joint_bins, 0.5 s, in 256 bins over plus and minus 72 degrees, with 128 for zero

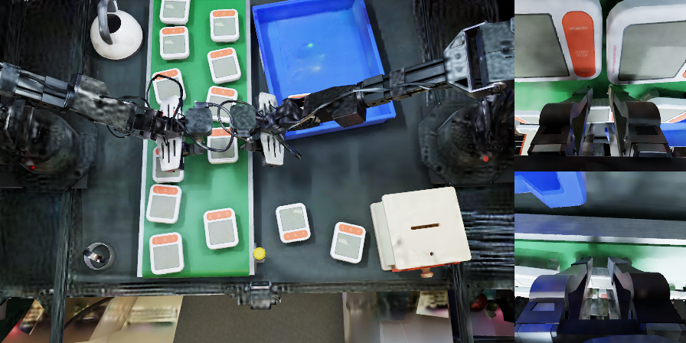R joints -1 15 24 13 10 -16, -5 30 64, -3 64 -77, -100 -6 -1, 15. L joints -4 -9 52 14 15 -19, -10 128 64, 2 -53 -85, 100 4 0, 15. Camera -304 11 989, 24 -1 -97, -2 -100 0

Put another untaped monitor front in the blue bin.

128 128 128 129 128 127 64 128 131 125 127 128 130 61
